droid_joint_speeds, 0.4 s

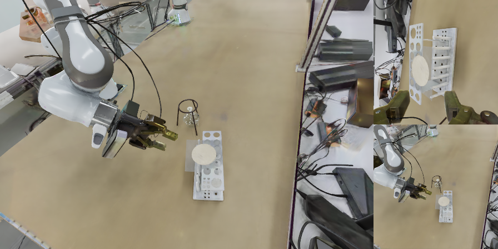R joints -12 17 -23 -124 85 135 -35, 592 -262 155, 69 30 -66, -59 -28 -75, 51. Camera 841 -532 641, -35 56 -75, 90 41 -12

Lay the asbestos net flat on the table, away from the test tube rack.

[-0.05, 0.09, 0.01, 0.03, 0.17, -0.04, -0.08, 0.18]
